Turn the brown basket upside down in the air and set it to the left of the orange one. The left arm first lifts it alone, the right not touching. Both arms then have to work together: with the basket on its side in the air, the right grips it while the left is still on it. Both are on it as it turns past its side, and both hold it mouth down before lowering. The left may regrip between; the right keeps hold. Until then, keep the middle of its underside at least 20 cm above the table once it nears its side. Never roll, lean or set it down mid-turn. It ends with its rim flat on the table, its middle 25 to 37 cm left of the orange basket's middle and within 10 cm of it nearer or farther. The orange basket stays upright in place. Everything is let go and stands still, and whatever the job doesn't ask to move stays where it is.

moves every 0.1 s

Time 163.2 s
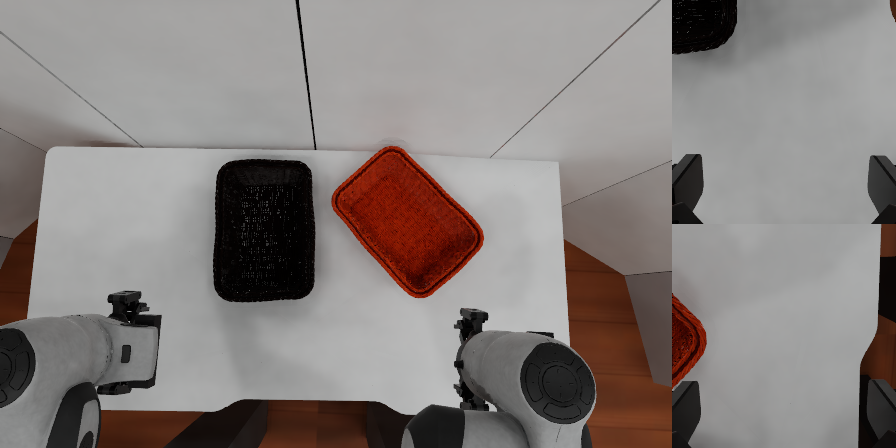C580 R547699233497600496495496400085e543613117 L420698239500600501495501400085e418614121

L501508506496494496475
L502516512492487493475
L503524520489481489476
L502531527486478487491
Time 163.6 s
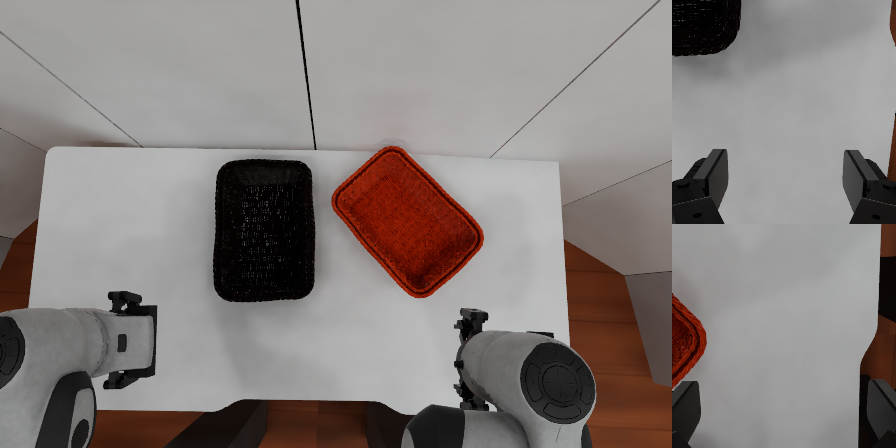C580 R547699233497600496495496400085e543613117 L420701241506600497506497400060e417612126

L501535532484477487500
L501537535483477487500
L501538537483477487500
L501537538483477487500
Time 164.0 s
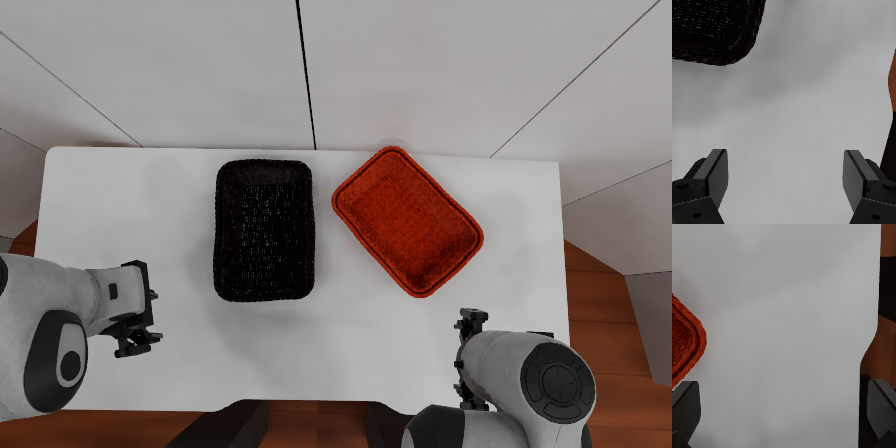C580 R547699233497600496495496400085e543613117 L421710248522597486525481405060e417607145

L500537538484477487500
L500537537484477487500
L500537536484477487500
L500536535484477487500
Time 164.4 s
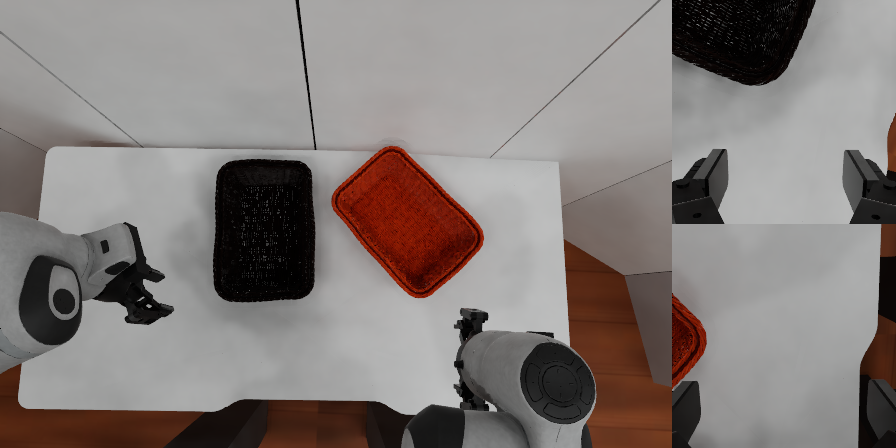C580 R547699233497600496495496400085e543613117 L421719257536591481540467415060e416606163

L501535534483478487500
L501534534483478487500
L502534533483478487500
L502533533484478487500
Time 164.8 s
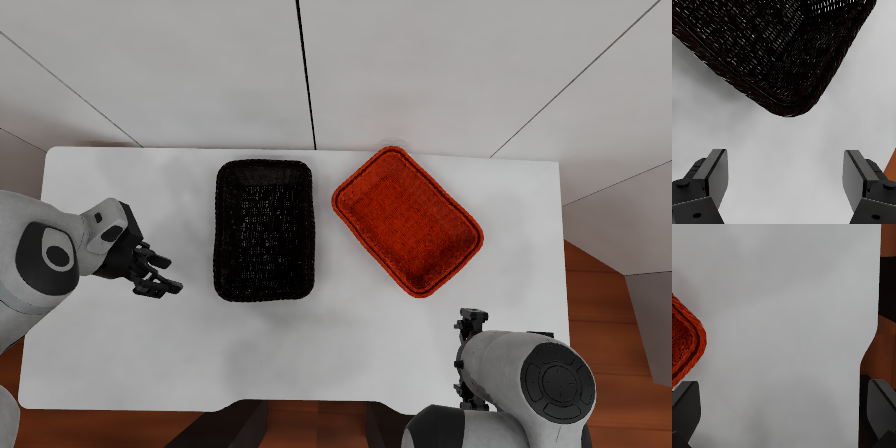C580 R547699233497600497495496400085e543613117 L421730266553582479553448433060e414611184

L503533531484478486500
L504531530484478486500
L504530528484478486500
L505528527484478486500
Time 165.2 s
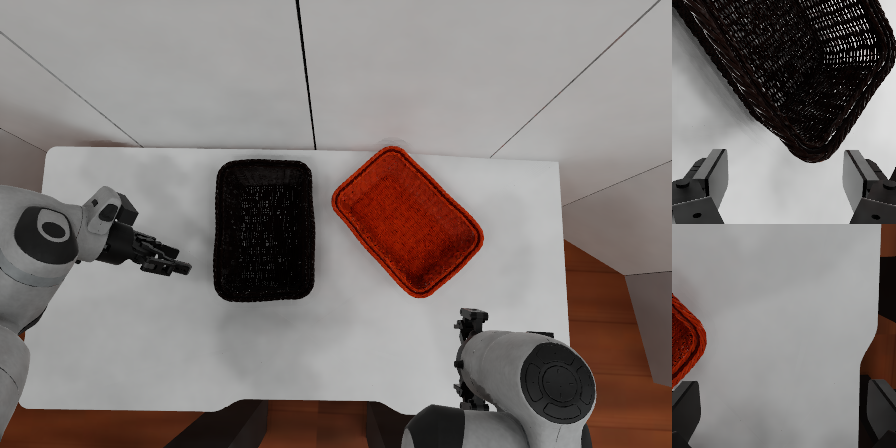C580 R547699233497600497495496400085e543613117 L422739274568571482558433453060e412618198

L507526524484478486500
L508523522485479486500
L506517516488485489500
L507514514489486490500
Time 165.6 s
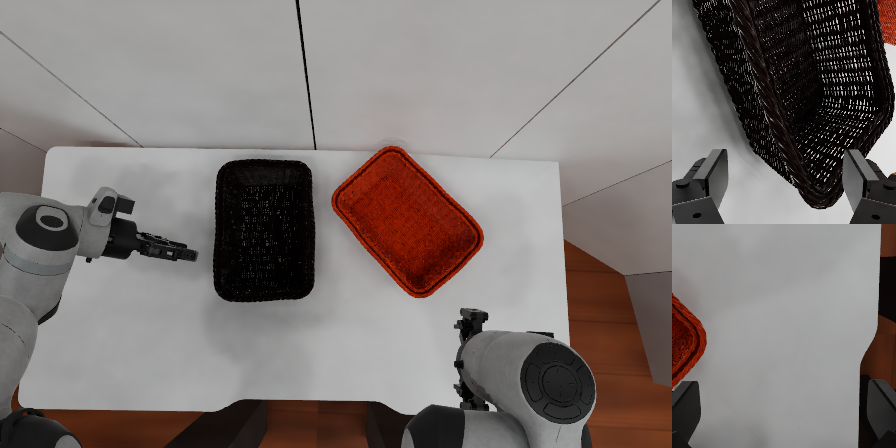C580 R547699233497600497495496400085e543613117 L424745278577562487557423471060e409623206

L508510512490487491500
L509508512490487491500
L508507509492489492500
L508507508492489492500
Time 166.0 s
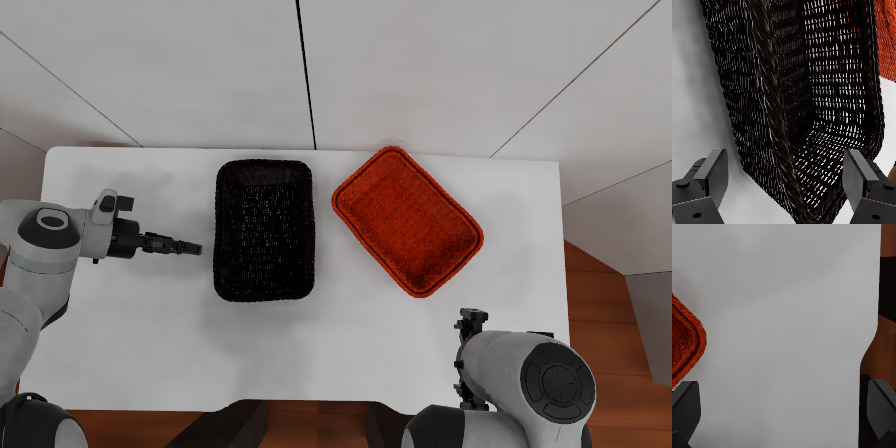C580 R547699233497600497495496400085e543613117 L426748280583556493554417485060e408626209

L509507507492489492500
L509507506492488491500
L510507504492488491500
L508506502493491493500
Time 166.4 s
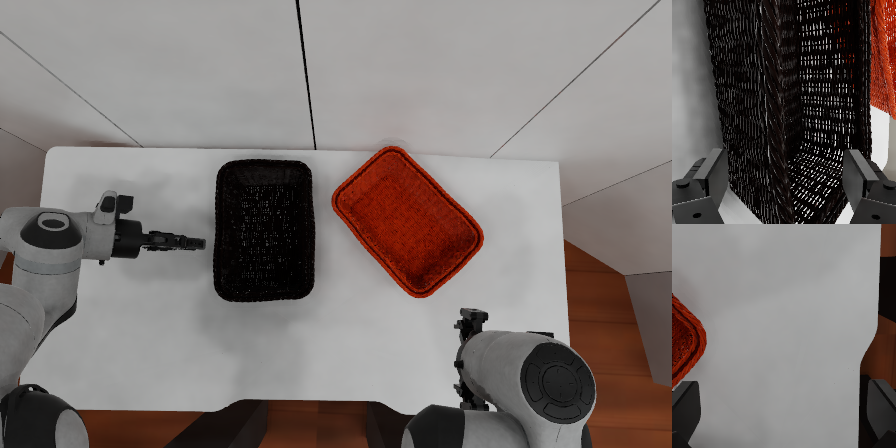C580 R547699233497600497495496400085e543613117 L427749282586551498550414495060e407628211

L506504499495494495500
L505502499496496496500
L504500499497497496500
L504500499498498496500
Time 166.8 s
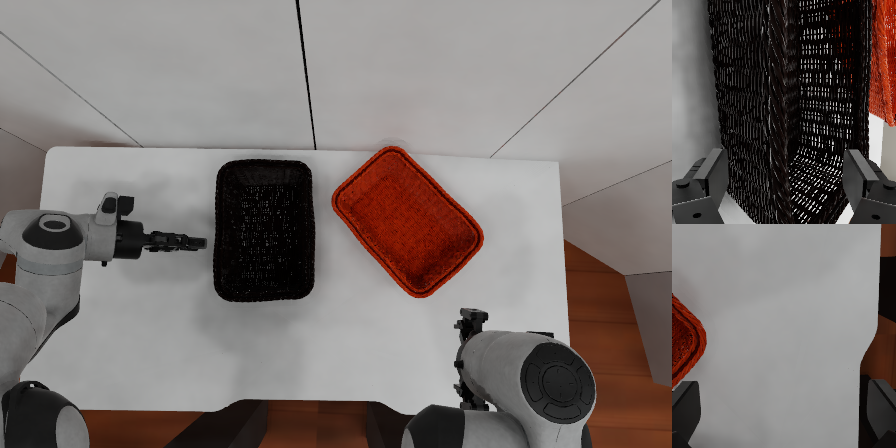C580 R547699233497600497495496400085e543613117 L428750282587549499549413497060e406629211

L504501499498498497500
L503502499498498497500
L502502499
L501501499
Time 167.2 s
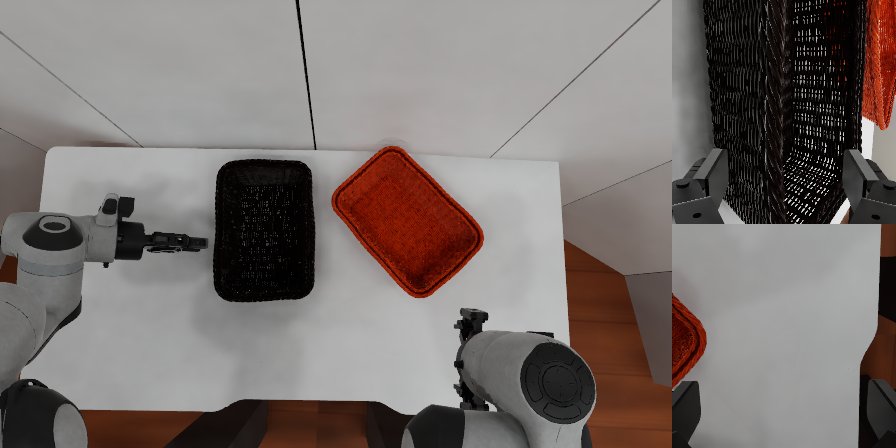C580 R547699233497600497495496400085e543613117 L429750282588547500547412500060e406629212

hold
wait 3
L507504501
L513508501
L516511501
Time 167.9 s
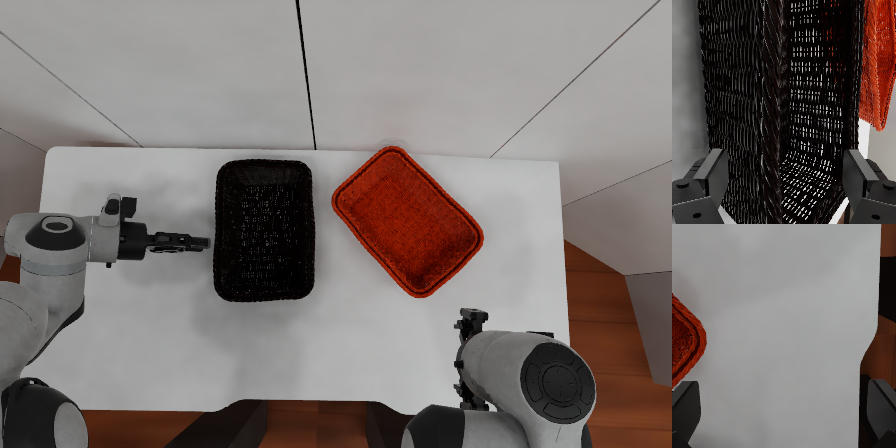C580 R547699233497600497495496400085e543613117 L431750282589545500545411500060e406630212

L516514500
L511513500
L509512500501500503487
L508511500501500503487
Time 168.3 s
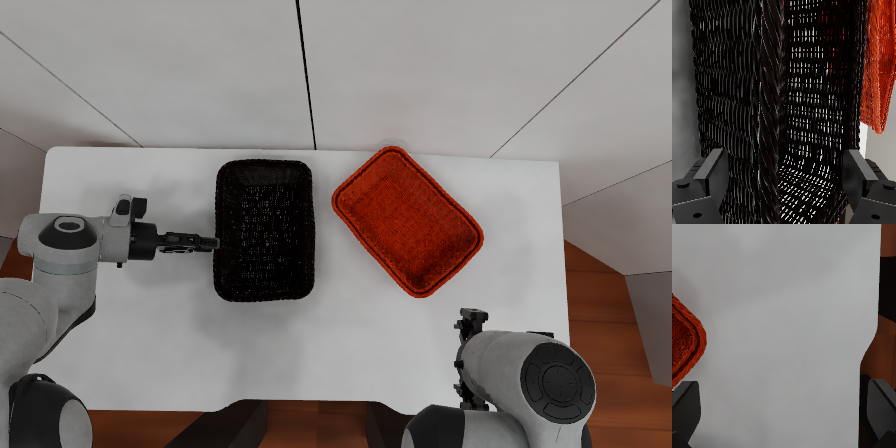C580 R547699233497600497495496400085e543613117 L434752283589545500545411501054e406631213

L508511500501500503487
L509511500501501503500
L508511500501501503500
L506509500501501503495
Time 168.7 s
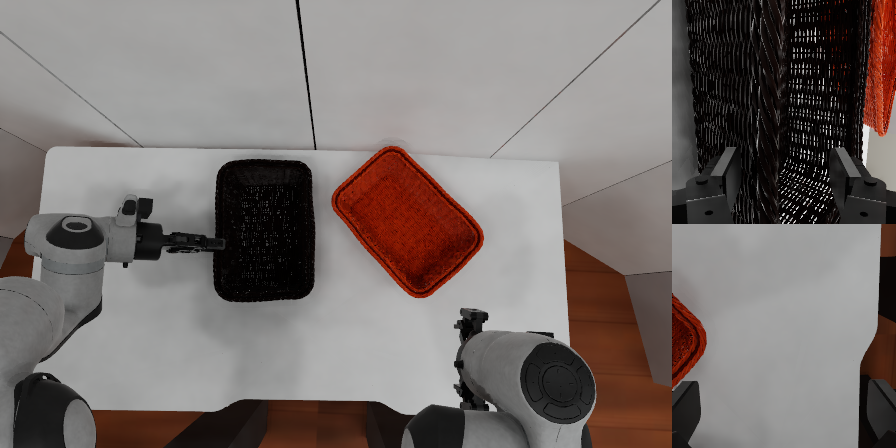C580 R547699233497600497495496400085e543613117 L437753282589545499545411501047e407631214

L504508500502500503495
L502507500502500503490
L502507500502500502495
L502507499502501502490
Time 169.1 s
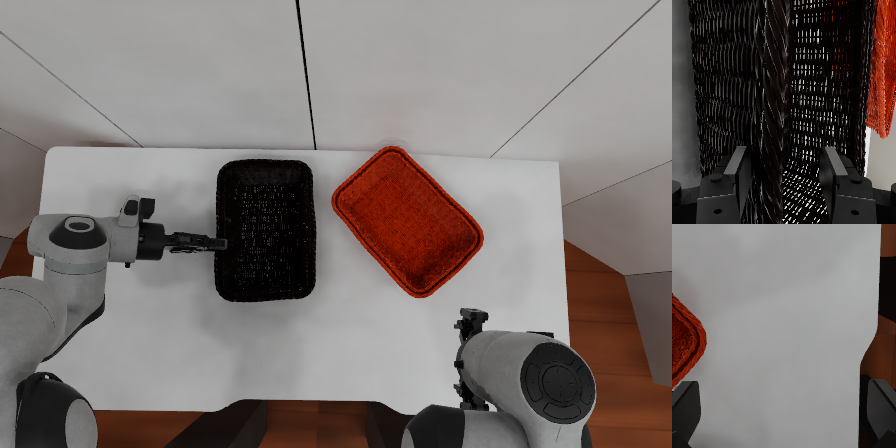C580 R547699233497600497495496400085e543613117 L437754283589545500545411502037e407631214

L502506499502501502495
L502506499502501502490
L503506499502501502495
L503506499502501502490
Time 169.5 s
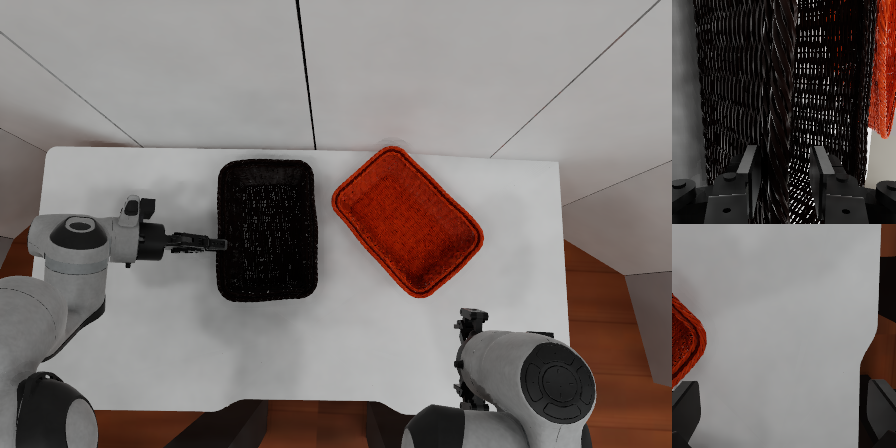C580 R547699233497600497495496400085e543613117 L437754283589546500546411502027e407631214

L503505500502501502495
L502504500501501502473
L500502500501500501478
L498501500500500501479
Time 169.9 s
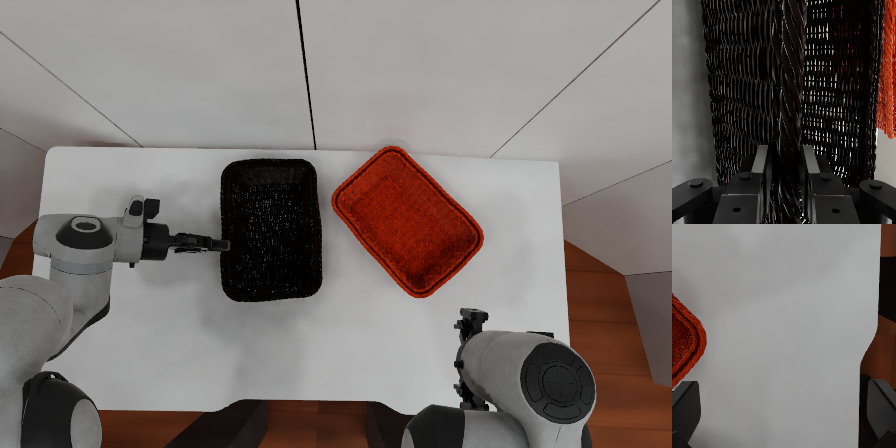C580 R547699233497600497495496400085e543613117 L439756283588547500547412500015e408631214

L497500500500500500485
L497500500500500500485
L497500500500500500485
L498500500
hold
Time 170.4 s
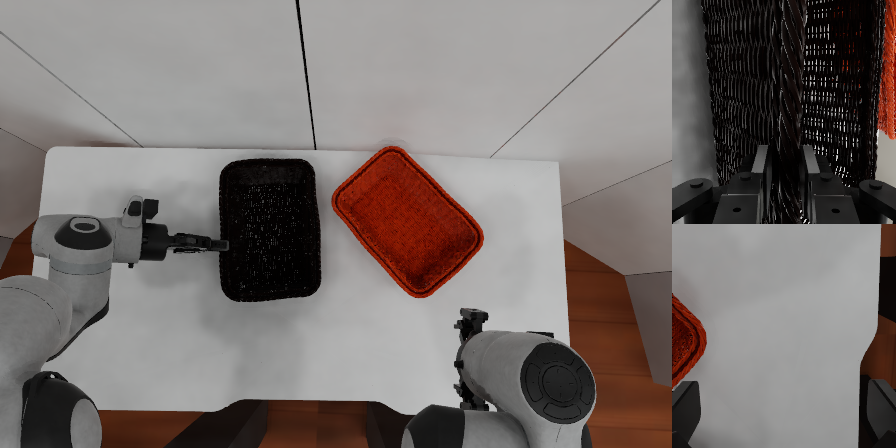C580 R547699233497600497495496400085e543613117 L438756283588547500547412501015e408631214

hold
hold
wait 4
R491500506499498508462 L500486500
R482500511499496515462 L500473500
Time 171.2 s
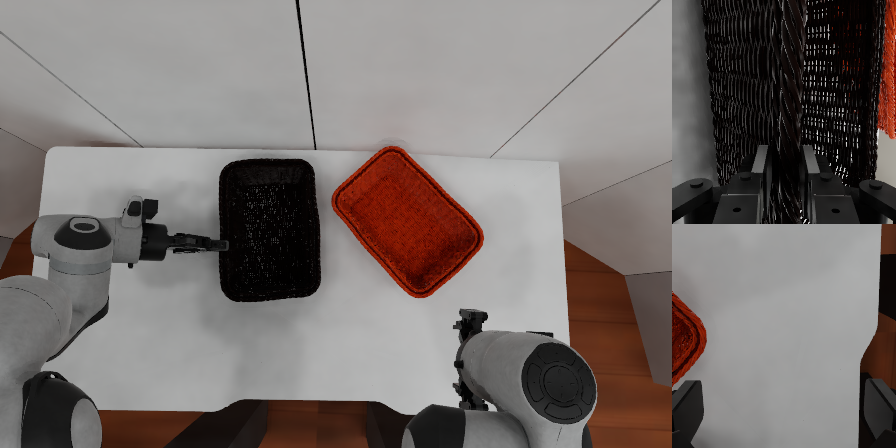C580 R546699233495600497495497400075e543613117 L438756283588547500547412500015e408631214

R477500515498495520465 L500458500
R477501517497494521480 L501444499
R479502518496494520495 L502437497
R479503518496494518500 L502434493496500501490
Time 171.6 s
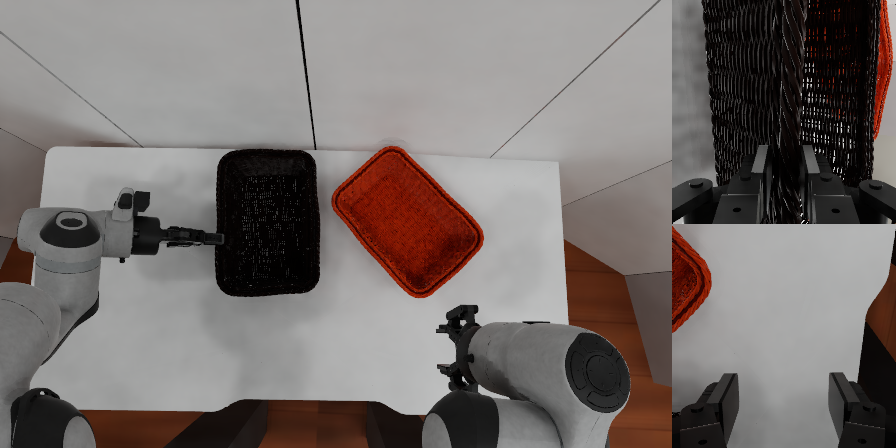C580 R540698236476597497500497400047e546612120 L437744285589546501546411498012e409626209

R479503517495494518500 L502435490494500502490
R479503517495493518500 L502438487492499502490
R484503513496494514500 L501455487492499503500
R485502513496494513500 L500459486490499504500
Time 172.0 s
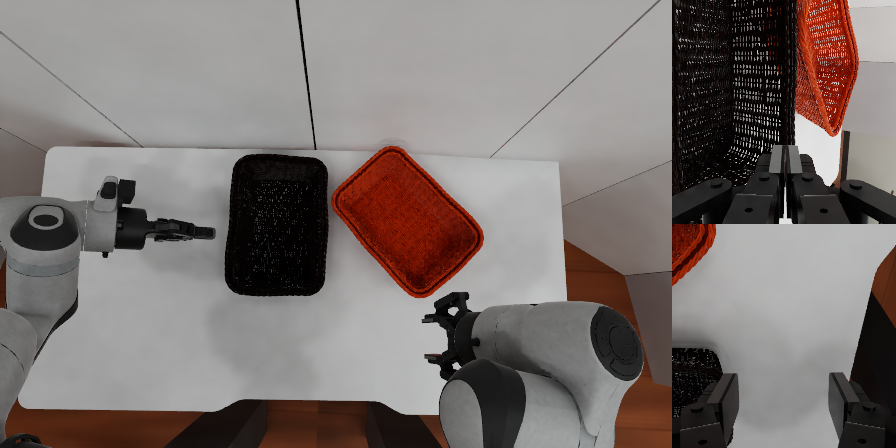C580 R535698240462592494504495400047e549609127 L438727285589546500546411501001e410620201

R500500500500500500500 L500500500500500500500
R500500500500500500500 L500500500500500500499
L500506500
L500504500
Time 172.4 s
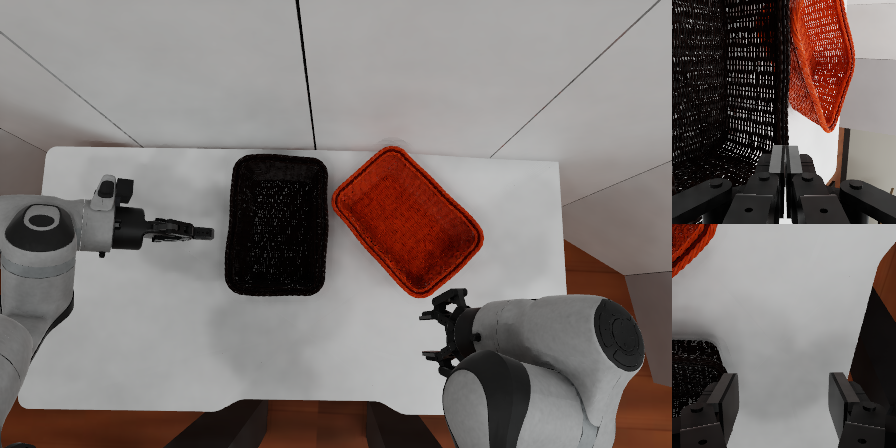C580 R534698241460591493505495400047e549609129 L438726285589546499546411501001e410619199

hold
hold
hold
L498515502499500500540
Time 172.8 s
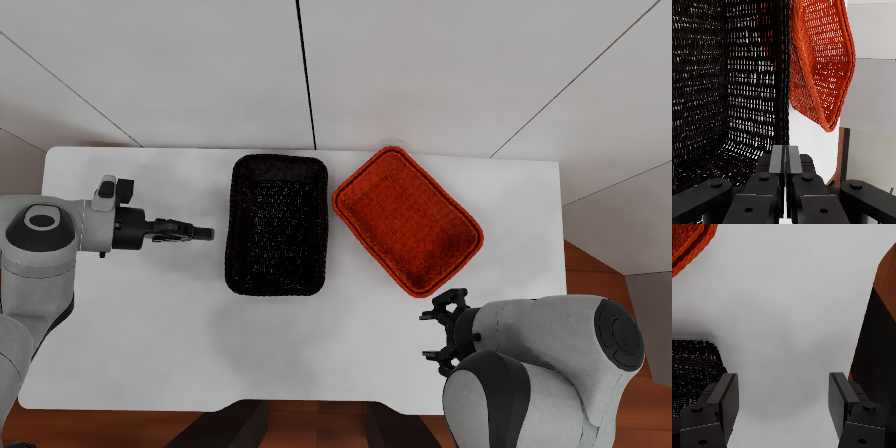C580 R534698241460591494505495400047e549609129 L438726285589546499546411501001e410619200

L497530503499500500540
L496532504500501500540
L496539505500501500540
L495538507500501500534
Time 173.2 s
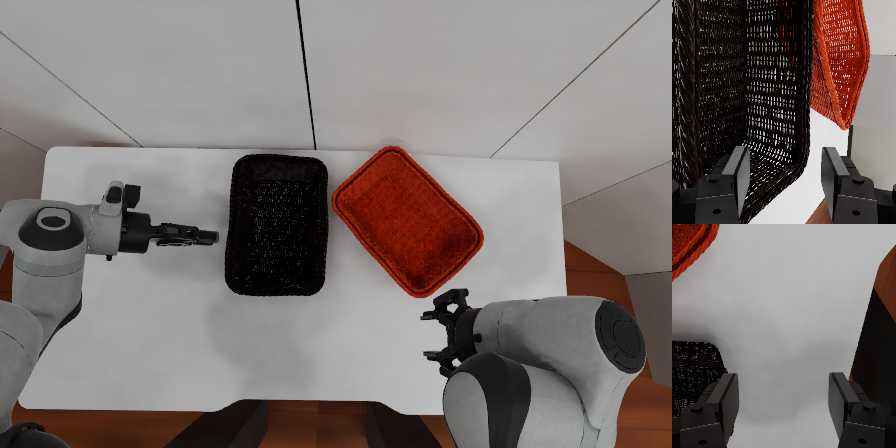C580 R535698241461592494505496400047e550609128 L438735284589546498547411501044e410622204

R499501498 L495535509500501500522
R499502499 L496524510500501500509
L496520510
L496517510
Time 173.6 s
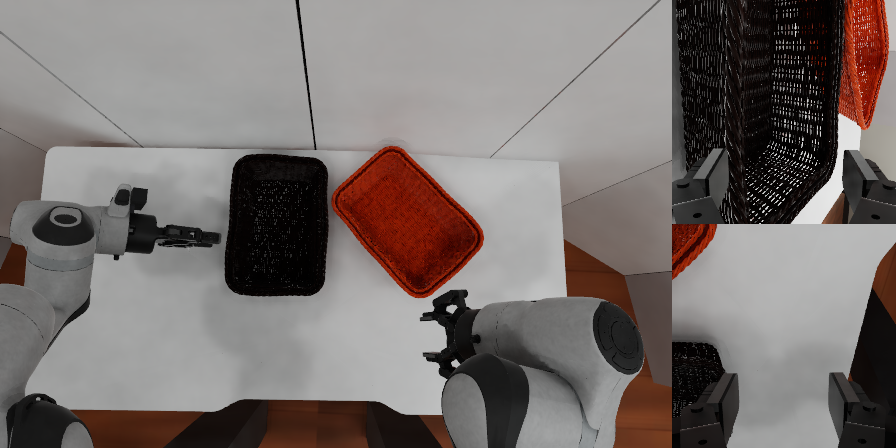C580 R534698240461592494505495400047e550609128 L437744284588547497547412500060e409627209

L497515509
L497514508
L497513508501500500500
L498512508
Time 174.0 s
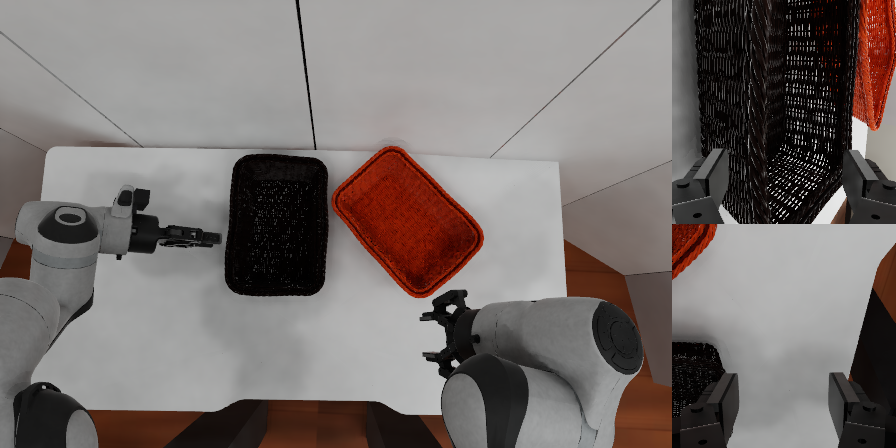C580 R534698241461592494505495400047e550609128 L436748284588547496547412500060e409629212

L498511508
L498510508
L498509508
L498506508
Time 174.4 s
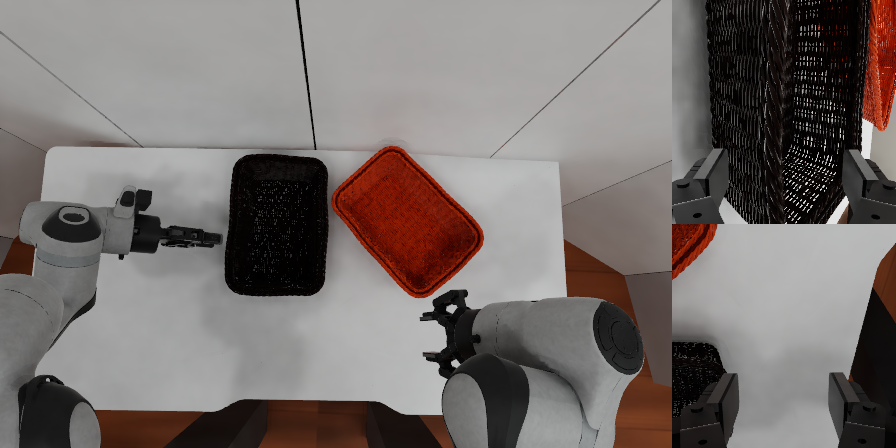C580 R534698241461592494505495400047e550609128 L436750284588547496547412500060e409630213

L498504508
L499502507
L499501507
L499501507
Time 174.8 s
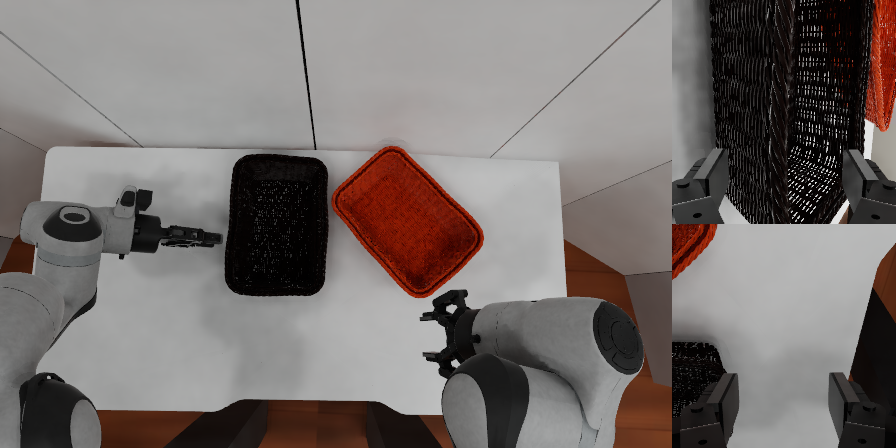C580 R534698241461592494505495400047e550609128 L436751285588547496547412500060e408631214

L499501507
L499501506
L499501504
L499501502
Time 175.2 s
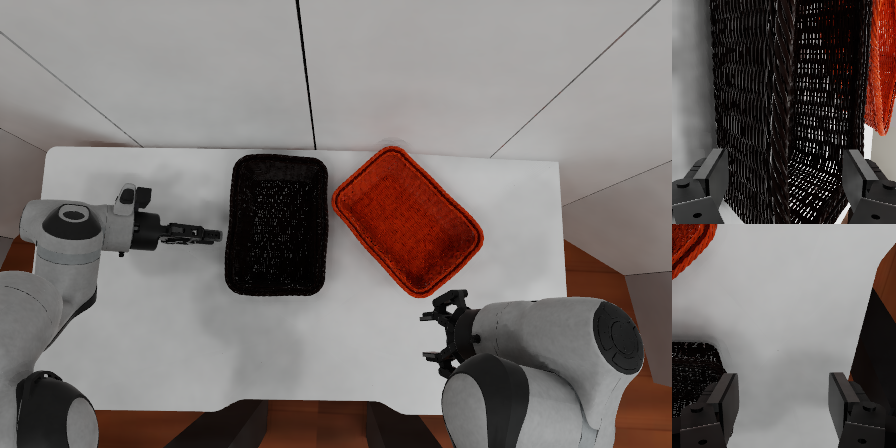C580 R534698241461592494505495400047e550609128 L435751286588547497547412499060e407631214

hold
hold
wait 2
L508503499
L513506499500501500500
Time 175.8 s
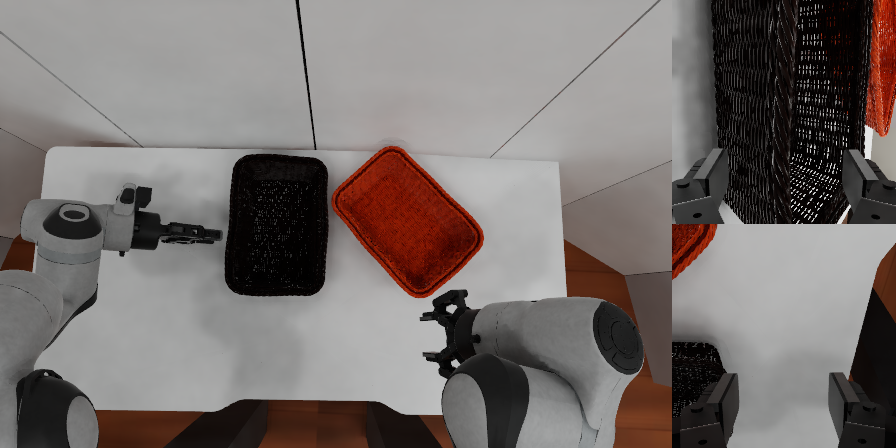C580 R534698241461592494505495400047e550609128 L436751287588547497547412499060e407632215

L517508499
L518509498
L513508497
L510507497500501501487
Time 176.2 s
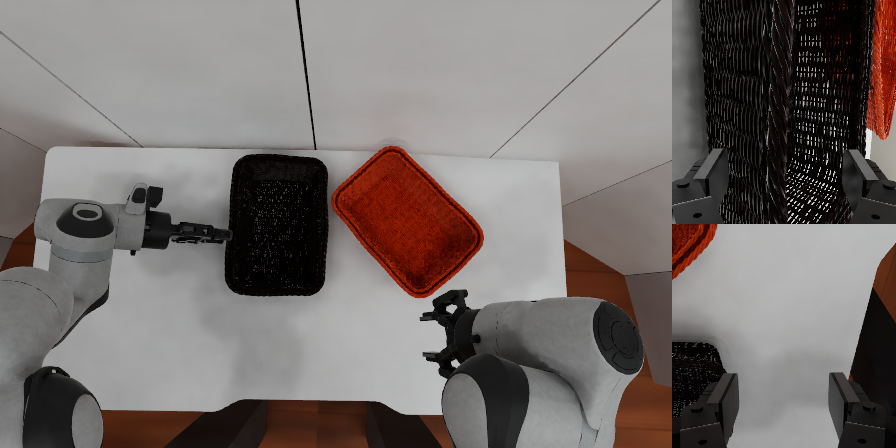C580 R534698241461592494505495400047e550609128 L440753287589546496546411499059e408633216

L508506497500500501487
L509506497500500501488
L510506497
L509506496
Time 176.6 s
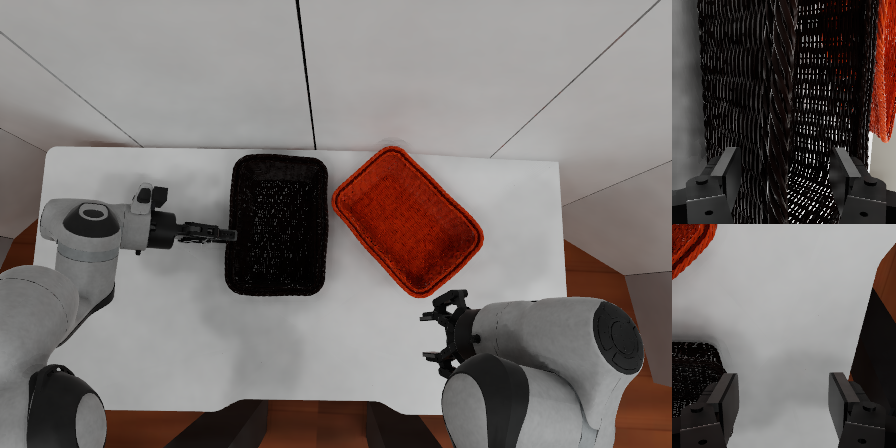C580 R534698241461592494505495400047e550609128 L442754287589546496546411500047e409633216

L507505496500501501495
L505504495500501501495
L504503496501500501490
L503502496501500501495
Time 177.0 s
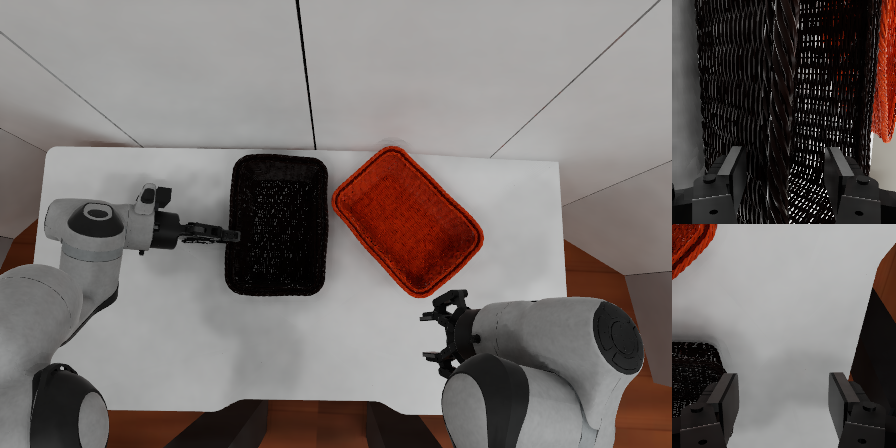C580 R534698241461592494505495400047e550609128 L444755287589546496546411500042e409634217

L503502496501500501490
L503502495501501501495
L503502495501501501490
L504502495501501501495
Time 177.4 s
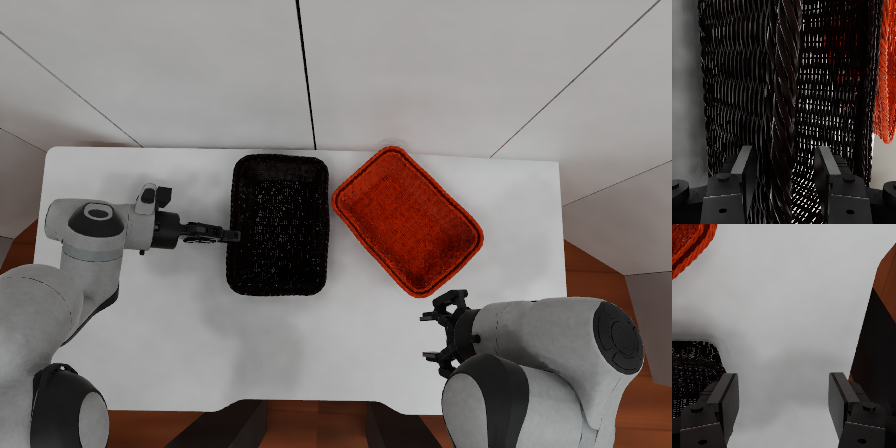C580 R534698241461592494505495400047e550609128 L444755287589546496546411499029e409634217

L503502495500500501490
L502501495500500501495
L500500496500500500473
L499498497500500500478
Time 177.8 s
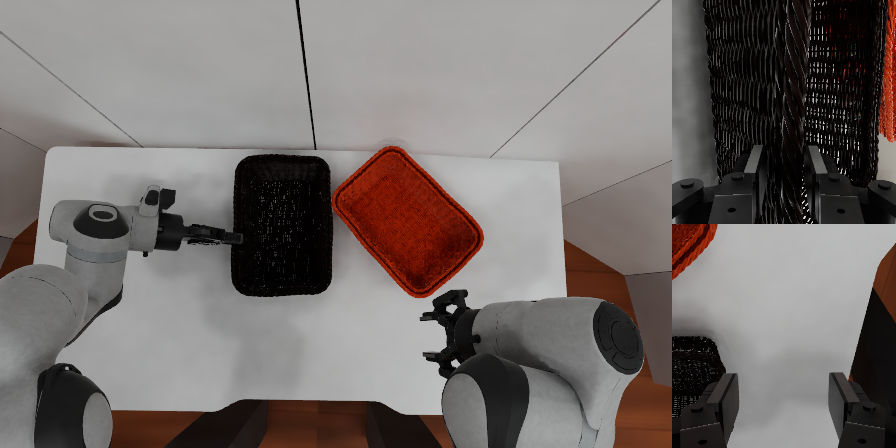C580 R534698241461592494505495400047e550609128 L445756286588547496547412499019e410634217

L498497499500500500479
L499496500500500500482
L500496499500500500485
L501496500500500500485
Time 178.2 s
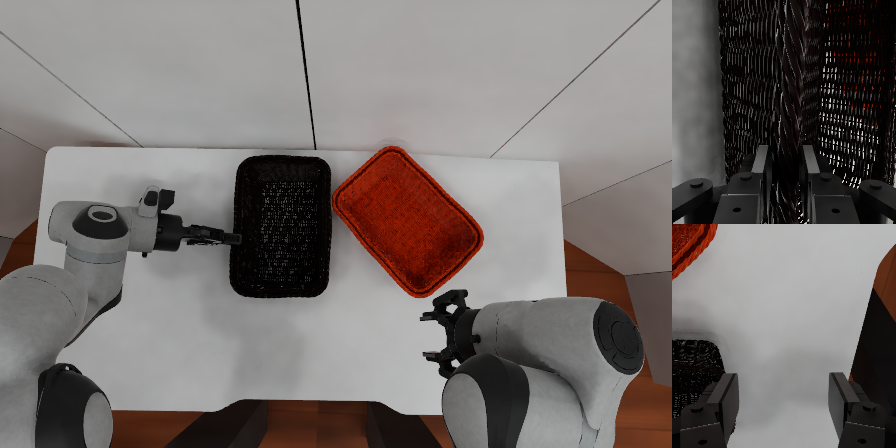C580 R534698241461592494505495400047e550609128 L444757286588547496547412499015e410634217

L500496500500500500485
L500496500
L500496500
L500497499
L500498499
hold
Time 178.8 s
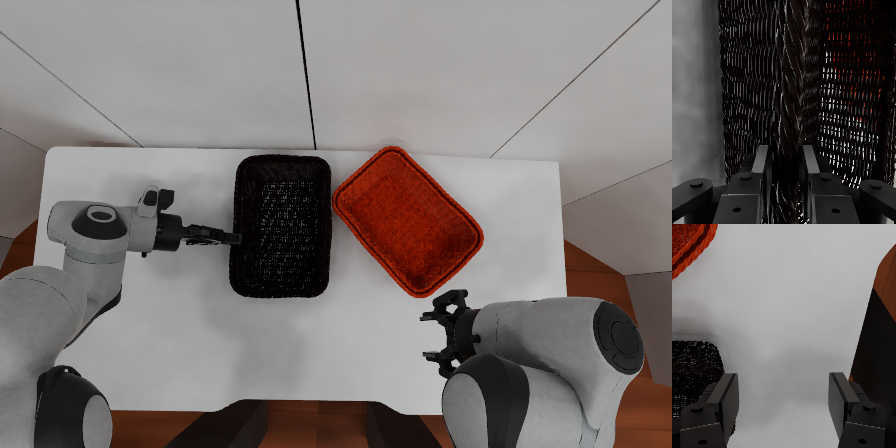C580 R534698241461592494505495400047e550609128 L444756286588547496547412499015e410633216

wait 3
L499497500
L497495500
L494490500
L492485499
L490480497
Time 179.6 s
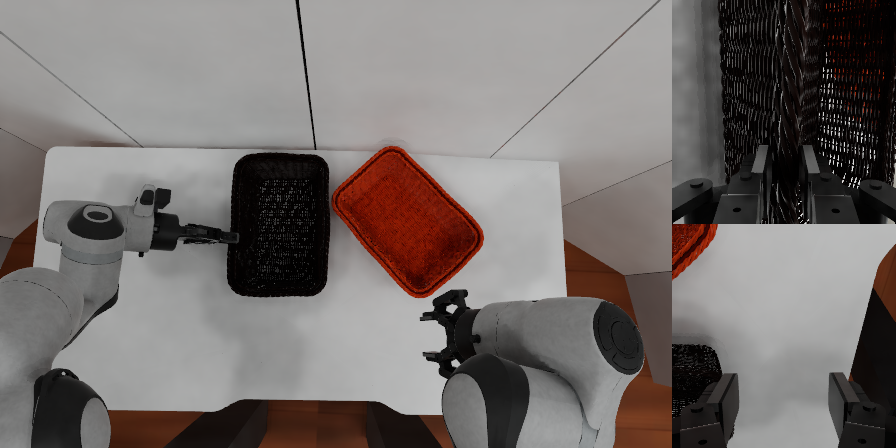C580 R534698241461592494505495400047e550609128 L443754287588547497547412498015e410632215

L488477496
L488479494
L489482494
L492488494
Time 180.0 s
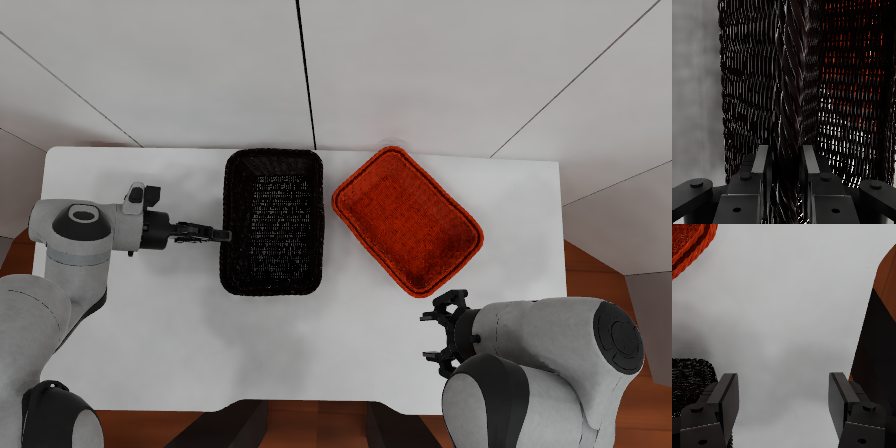C580 R534698241461592494505495400047e550609128 L440748287588547498547412498015e410629212

L495494494
L497497494
L498499494
L498499495
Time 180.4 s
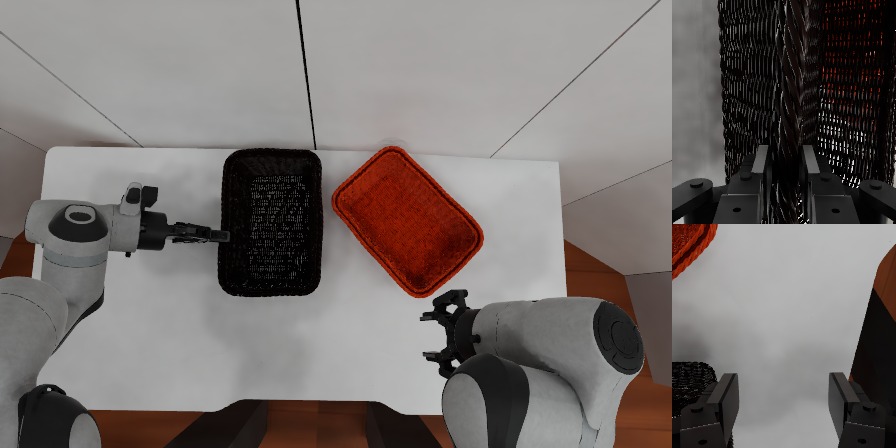C580 R534698241461592494505495400047e550609128 L440747286588547498547412498015e410628212

L497499496
L497499497
L498498499
hold
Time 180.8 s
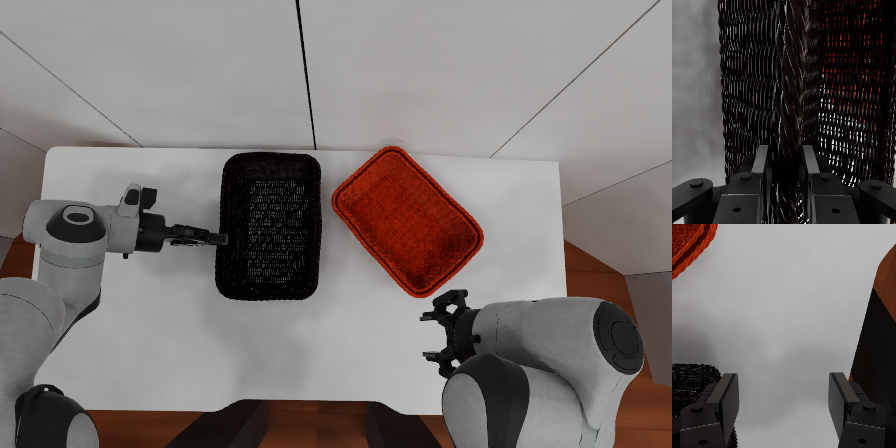C580 R534698241461592494505495400047e550609128 L439747285588547496547412499015e409628211

L501499502
L502500502
L501500502
L500501502
